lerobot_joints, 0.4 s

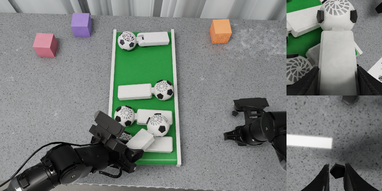R joints 2 75 -56 2 66 0, 241 -278 50, 14 5 -99, 11 -99 -4, 18. L joints -54 68 -54 -13 37 -19, 176 40 141, 32 -63 -71, -57 -72 38, 44. Camera -1 0 850, 42 2 -91, 3 -100 -1
{"right_j1.pos": 2.5, "right_j2.pos": 74.9, "right_j3.pos": -55.5, "right_j4.pos": 2.4, "right_j5.pos": 65.9, "right_j6.pos": 0.4, "right_grip.pos": 18, "left_j1.pos": -53.7, "left_j2.pos": 67.6, "left_j3.pos": -53.9, "left_j4.pos": -12.7, "left_j5.pos": 37.3, "left_j6.pos": -18.6, "left_grip.pos": 44}

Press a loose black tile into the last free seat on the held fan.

{"right_j1.pos": 6.3, "right_j2.pos": 74.4, "right_j3.pos": -61.0, "right_j4.pos": 12.7, "right_j5.pos": 64.6, "right_j6.pos": 4.6, "right_grip.pos": 13, "left_j1.pos": -47.5, "left_j2.pos": 63.2, "left_j3.pos": -45.7, "left_j4.pos": -33.2, "left_j5.pos": 28.4, "left_j6.pos": 17.0, "left_grip.pos": 0}
